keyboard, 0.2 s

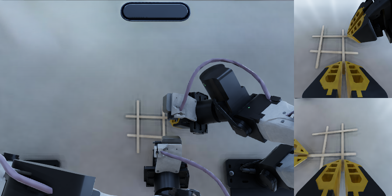R 78 678 148, -69 72 3, 5 0 100, 5. L 53 677 58, 1 66 75, 100 -2 0, 5. Camera 699, 1 96 28, 100 -1 0

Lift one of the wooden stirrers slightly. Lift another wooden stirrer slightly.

R> x5 L> f1 x5
